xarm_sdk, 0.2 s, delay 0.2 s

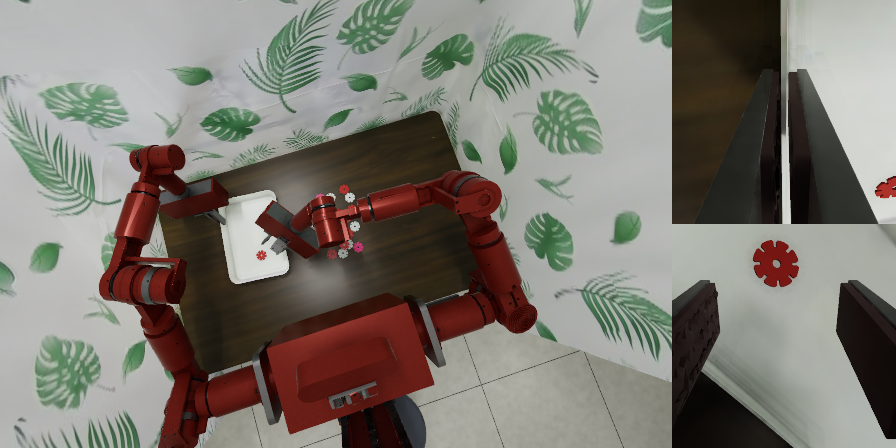R 306 122 87, -6 55 -83, 76 57 32, 43. L 433 260 36, -35 -13 -93, -8 -98 16, 2. Camera 201 -28 926, 13 -5 -99, -30 -95 1
right.set_servo_cartesian([306.4, 122.4, 87.4, 158.8, -27.1, 137.1])
right.set_gripper_position(392)
left.set_servo_cartesian([432.9, 260.4, 36.1, 169.9, 19.7, -8.1])
left.set_gripper_position(21)

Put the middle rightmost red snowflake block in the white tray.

right.set_servo_cartesian([323.0, 61.9, 59.1, 162.8, -18.6, 137.6])
right.set_gripper_position(389)
left.set_servo_cartesian([432.6, 260.6, 36.1, 169.9, 19.7, -8.1])
left.set_gripper_position(0)
